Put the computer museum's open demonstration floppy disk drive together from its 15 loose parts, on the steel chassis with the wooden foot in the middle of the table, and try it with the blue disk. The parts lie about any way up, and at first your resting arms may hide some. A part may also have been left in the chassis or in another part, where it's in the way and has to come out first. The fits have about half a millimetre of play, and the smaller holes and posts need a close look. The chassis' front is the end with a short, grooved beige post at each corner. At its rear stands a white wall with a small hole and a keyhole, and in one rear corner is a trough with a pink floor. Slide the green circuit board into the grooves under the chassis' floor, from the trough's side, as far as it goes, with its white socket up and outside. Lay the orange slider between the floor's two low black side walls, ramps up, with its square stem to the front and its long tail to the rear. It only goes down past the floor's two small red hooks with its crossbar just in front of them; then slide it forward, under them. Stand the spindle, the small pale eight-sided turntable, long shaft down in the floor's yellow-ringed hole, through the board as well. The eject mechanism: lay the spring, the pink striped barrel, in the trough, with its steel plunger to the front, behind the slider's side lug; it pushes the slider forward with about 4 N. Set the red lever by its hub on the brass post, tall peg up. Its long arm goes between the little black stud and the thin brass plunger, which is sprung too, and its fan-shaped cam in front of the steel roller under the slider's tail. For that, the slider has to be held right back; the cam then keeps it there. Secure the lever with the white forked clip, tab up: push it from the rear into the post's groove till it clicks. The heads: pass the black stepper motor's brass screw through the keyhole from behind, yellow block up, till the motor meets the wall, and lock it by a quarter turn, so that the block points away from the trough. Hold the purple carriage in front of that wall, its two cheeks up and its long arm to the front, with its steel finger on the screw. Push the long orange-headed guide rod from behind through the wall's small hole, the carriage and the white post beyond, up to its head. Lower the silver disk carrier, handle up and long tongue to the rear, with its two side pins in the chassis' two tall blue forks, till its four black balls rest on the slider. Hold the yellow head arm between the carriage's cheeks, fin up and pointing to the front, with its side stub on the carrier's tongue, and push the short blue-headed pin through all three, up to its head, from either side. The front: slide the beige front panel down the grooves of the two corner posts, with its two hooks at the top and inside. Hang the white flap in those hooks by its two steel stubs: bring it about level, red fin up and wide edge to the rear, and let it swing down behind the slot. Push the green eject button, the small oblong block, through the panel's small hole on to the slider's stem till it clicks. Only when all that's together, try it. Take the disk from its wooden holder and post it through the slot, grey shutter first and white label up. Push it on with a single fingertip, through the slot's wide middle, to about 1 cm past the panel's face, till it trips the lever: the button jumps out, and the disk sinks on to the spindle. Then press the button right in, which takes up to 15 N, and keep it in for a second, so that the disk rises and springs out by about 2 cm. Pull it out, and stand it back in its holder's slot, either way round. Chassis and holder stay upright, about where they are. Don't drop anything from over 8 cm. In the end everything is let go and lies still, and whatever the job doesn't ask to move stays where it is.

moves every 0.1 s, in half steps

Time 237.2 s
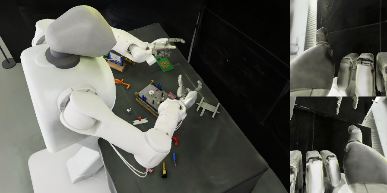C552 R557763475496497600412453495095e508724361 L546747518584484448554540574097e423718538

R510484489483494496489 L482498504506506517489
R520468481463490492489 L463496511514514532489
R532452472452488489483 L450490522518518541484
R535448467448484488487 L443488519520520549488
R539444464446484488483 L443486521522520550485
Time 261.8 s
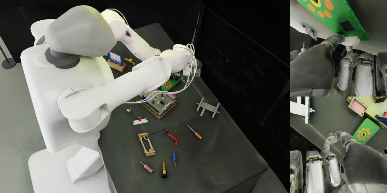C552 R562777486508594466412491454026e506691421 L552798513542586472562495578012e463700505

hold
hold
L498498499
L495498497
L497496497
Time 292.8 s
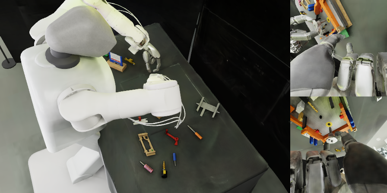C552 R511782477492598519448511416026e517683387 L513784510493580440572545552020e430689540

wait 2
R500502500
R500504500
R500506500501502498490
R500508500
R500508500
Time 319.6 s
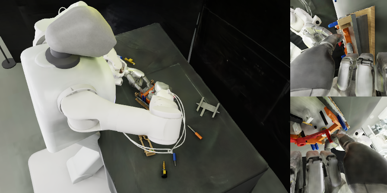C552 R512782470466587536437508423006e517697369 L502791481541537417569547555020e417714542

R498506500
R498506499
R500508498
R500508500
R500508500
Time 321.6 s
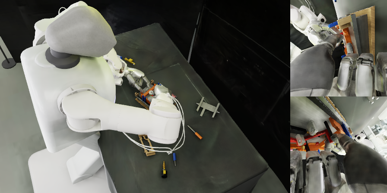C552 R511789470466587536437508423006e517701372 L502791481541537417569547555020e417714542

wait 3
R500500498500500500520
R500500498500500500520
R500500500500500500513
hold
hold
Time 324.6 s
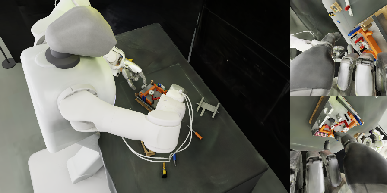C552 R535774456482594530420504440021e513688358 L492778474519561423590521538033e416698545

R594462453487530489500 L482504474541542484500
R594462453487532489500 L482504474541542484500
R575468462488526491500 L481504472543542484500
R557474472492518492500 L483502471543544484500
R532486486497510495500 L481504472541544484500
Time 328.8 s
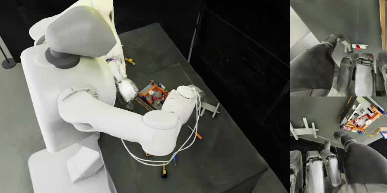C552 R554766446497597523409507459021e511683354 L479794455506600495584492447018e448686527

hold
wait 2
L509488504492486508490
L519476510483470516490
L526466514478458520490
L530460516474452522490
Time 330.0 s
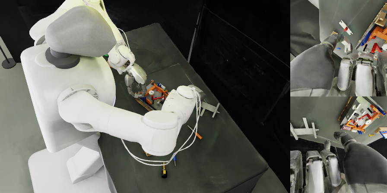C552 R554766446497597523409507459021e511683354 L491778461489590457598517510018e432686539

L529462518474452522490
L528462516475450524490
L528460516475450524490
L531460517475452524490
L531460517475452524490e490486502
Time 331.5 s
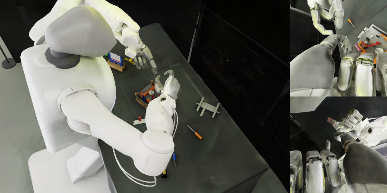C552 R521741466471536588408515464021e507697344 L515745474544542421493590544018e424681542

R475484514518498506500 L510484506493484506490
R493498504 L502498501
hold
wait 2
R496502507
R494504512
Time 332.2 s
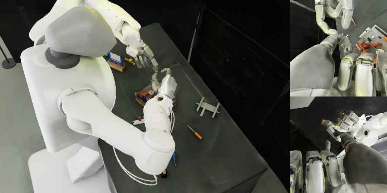C552 R519740468470532590408515464021e508700346 L516744475547541422490590542018e425679541

R494504512
R494504510
R496504509
R496504509
R496504509e499516502
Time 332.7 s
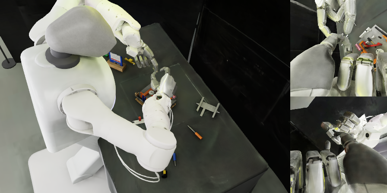C552 R518741470470531590408515464021e509700348 L516744475547542422490590542018e425679541

R496504507e498518500
R497506505
R497502507
R497502505
R497502505
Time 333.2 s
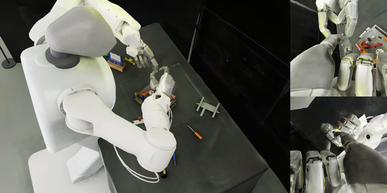C552 R517742472470531590408515464021e509703349 L516744475547542422490590542018e425679541

R497502505
R497502505e498516499
R497502507e496518499
R497506505
R497504505
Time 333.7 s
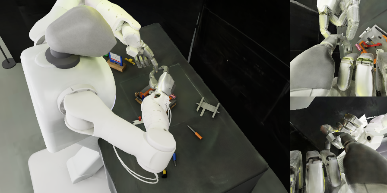C552 R516742473470531590408515464021e509705349 L516744475547542422490590542018e425679541

R497502505
R497502507501500498500
R499502504
R499500502500498500493
R498500500500500500493e495510495
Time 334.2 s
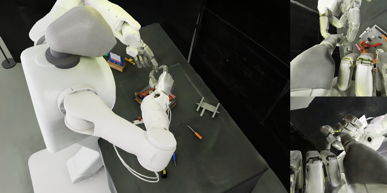C552 R516742474470531590408516464019e510706350 L516744475547542422490590542018e425679541

Re495510495
hold
hold
hold
hold
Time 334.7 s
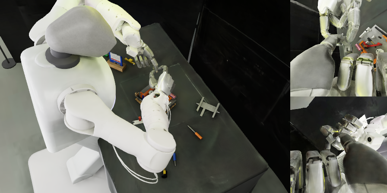C552 R516743474470531590408516464017e509706350 L516744475547542422490590542018e425679541

hold
hold
hold
hold
R500500500500500500484
R500500500500500500484
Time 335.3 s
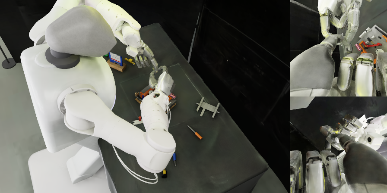C552 R516743474470531590408516464008e509707350 L516744475546541422490590542018e425679541

R500500500500500500494
R500500500500500500494
R500500500500500500494
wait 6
L500500500500500500515
L500500500500500500515
L500500500500500500512
hold
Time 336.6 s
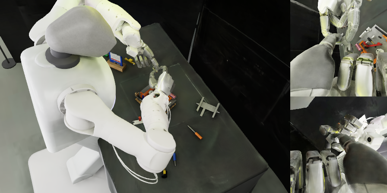C552 R516743474470531590408516464008e509707350 L516744475547542422490590542027e424679541

hold
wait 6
L490490517
L481482533
L497496540504496489500
L513512538506492480500e486488501
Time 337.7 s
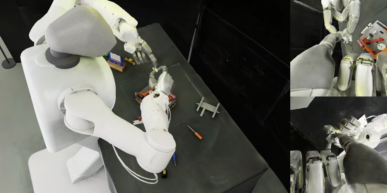C552 R516743474470531590408516464008e509707350 L514743481550540423494590543027e419680543

L527536529511486467500e506510501
L541550517516484455500
L522566507516486455500
L507568503520488452500
L488566493520490454500
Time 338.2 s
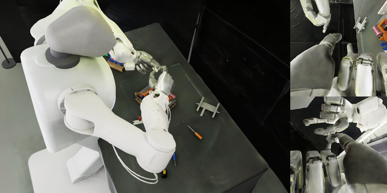C552 R516743474470531590408516464008e509707350 L520757485574524437525578558027e423695543

L472564484521492456500
L469552481517494465500
L469542481513498474500
L483520490507500486500
L495506497e491518498
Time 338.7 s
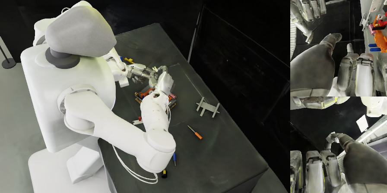C552 R516743474470531590408516464008e509707350 L514767481580511441540562567027e421713541

Le494510499
hold
hold
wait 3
R513528495492494500494
R524556490485488497494
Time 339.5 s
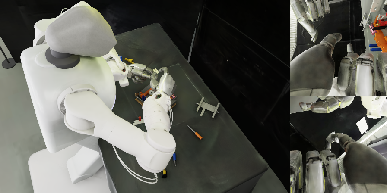C552 R517745474468534589409515462008e509707350 L514767481580511441540562567027e421714541

R532574486481486496494
R535586484476482495494
R537588483474482496494
R538588485474482496494
R536586486476482495494
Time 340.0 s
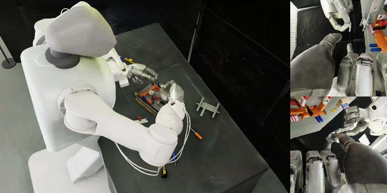C552 R527768469457554573417508445008e512708356 L514767481580511441540562567027e421714541

R536584486478482495494
R528568489483486496494
R519550492485490499494
R507526496492494500494
R500506500e498510499
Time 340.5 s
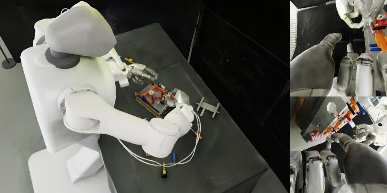C552 R533784467451565559424501435008e514712365 L514767481580511441540562567027e421714541

Re497510495
hold
hold
hold
hold
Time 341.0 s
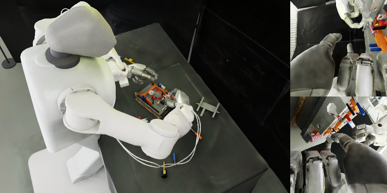C552 R533784466451565558424501435008e513713364 L514767481580511441540562567027e421714541

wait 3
R500508500
R502518500498502499494
R497520503
R493518506
R495510505
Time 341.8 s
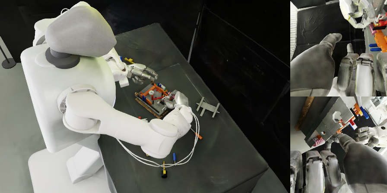C552 R533788467452566558423501436008e513715366 L514767481580511441540562567027e421714541

hold
hold
hold
R498500500498504499494
R497500503497506497494
R497498503
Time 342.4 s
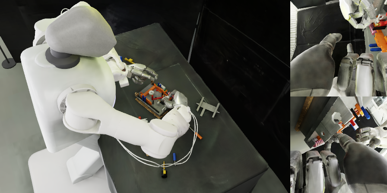C552 R532788468454567559422501437008e513714366 L514767481580511441540562567027e421714541

R495500503
R497500505
R495500505
R493500506
R493500506
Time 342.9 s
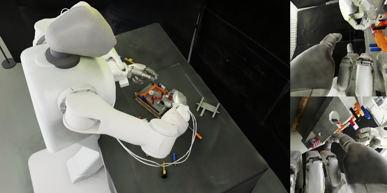C552 R531788469454567559422502438008e513715366 L514767481580511441540562567027e421714541

R495500505
R495500505
R493500506e497508495
R497500503e496508493
hold
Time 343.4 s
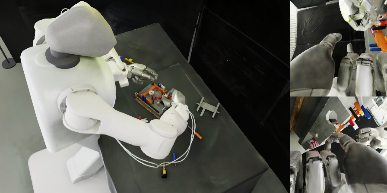C552 R530788470454567559422502437008e513716366 L514767481580511441540562567027e421714541

hold
hold
hold
hold
hold
R500500500500500500517
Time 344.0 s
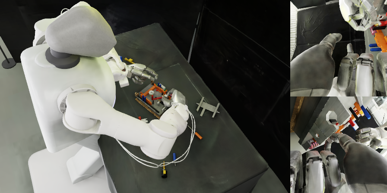C552 R530788470455567559422501438009e513716365 L514767481580511441540562567027e421714541

R500500500500500500517
R500500500500500500511
hold
hold
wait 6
R506482490
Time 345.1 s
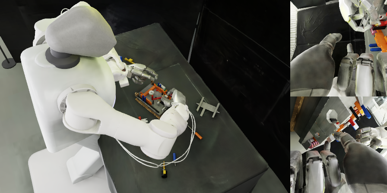C552 R530788469454567559422501438020e512715364 L514767481580511441540562567027e421714541

R514464480
R515470459497506497500
R507482443493510496500
R504496419486518495506
R498504402482522492506
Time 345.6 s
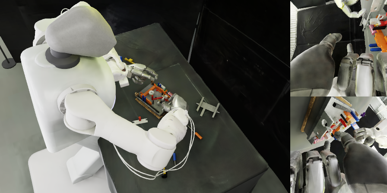C552 R531783454462573556417499445024e509708350 L514767481580511441540562567027e421714541

R496506396482524492507
R496506396484524491505
R496506396482524492506
R496506396482524492505
R496506394482522492506
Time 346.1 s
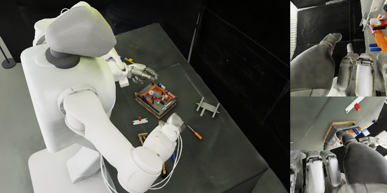C552 R528786425479585548407497464033e494701329 L514767481580511441540562567027e421714541

R496508394482524494505
R494508397482524494506
R494506395482524492505
R494506395482524492505
R492508395482524492500
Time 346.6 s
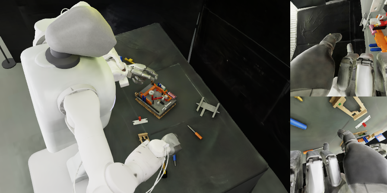C552 R526788400492593537401499483040e475697316 L514767481580511441540562567027e421714541

R492508395482524492500
R492508395482522494500
R492508397482522494500
R493508399482522492500
R496506421486518493500
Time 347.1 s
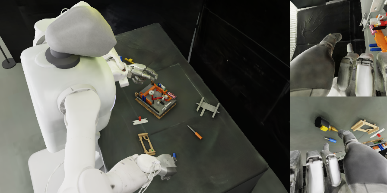C552 R523791370506598519400505504041e457692311 L514767481580511441540562567027e421714541

R496504439489514496500e485478499
R499502467495508497500e498482500
R500500492
hold
hold
R504522501500502500496
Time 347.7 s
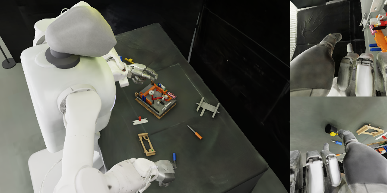C552 R523792364508599515401506509041e456690311 L514767481580511441540562567027e421714541

R507546504
R506542507
R503530505
R505524503
R505520503
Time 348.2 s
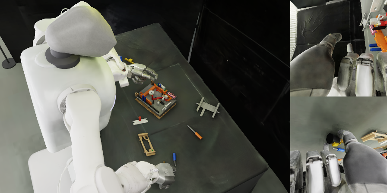C552 R524802365508599515401506509041e466694313 L514767481580511441540562567027e421714541

R502510501500500500491
R502500500500500500491
R502500500500500500492
R502500500500500500495
R502500500500500498473
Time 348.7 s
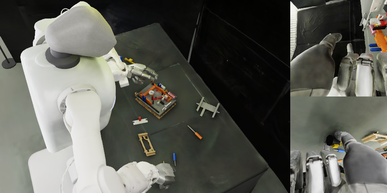C552 R524802365508599515401506509025e467694313 L514767481580511441540562567027e421714541

R502498500500502498475
R502498500500502500478
R500500500500500500478
R500480500500500500478
R500458500
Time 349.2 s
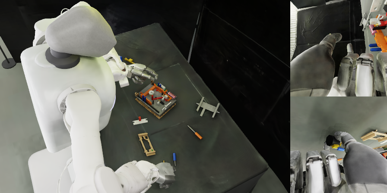C552 R524799365508599515401506510024e465693312 L514767481580511441540562567027e421714541

R500454498
R500456498
R500474500
R500494500
hold
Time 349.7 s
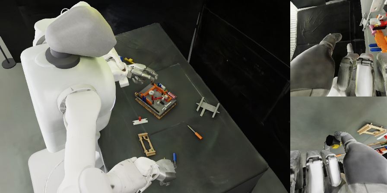C552 R524792365508599515401506510024e458691311 L514767481580511441540562567027e422713541

hold
R509500529502490500490 L510498489500502516500
R519500557504480501490 L522496479499504531500
R524498579507472503490 L532488470499506539500
R528496592507468503490 L535488465497508548500
R531498598507468503490 L537486463497510550500
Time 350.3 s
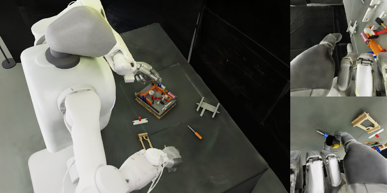C552 R530792384502598521401505487024e470695315 L521766474568538437518574564027e433699538

R529498598507468503490 L537486463499510549500
R529498598507468503490 L537486463499510548500
R529498598507468503490 L535486463497510548500
R529496598509466502490 L528490469499508539500
R529496598509466502490 L523492474501506529500e544442434
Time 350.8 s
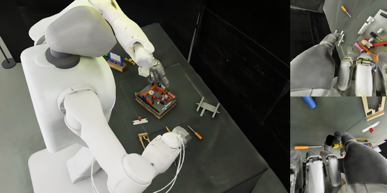C552 R538791410492596527409504458024e491700326 L530764466542560432490577562027e449679524

R529498598507468503490 L511496485499502515500e526454453
R527498598507468503490 L503496495
R525498591507470503490
R523498581506472501490 Le504478483
R503506559502482501490 Le505474478
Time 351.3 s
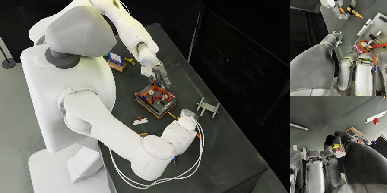C552 R545791432483594529423506436024e506704343 L530764465539562432487577562027e452673518

R487514540500492502490
R492510518
R499502504
hold
hold
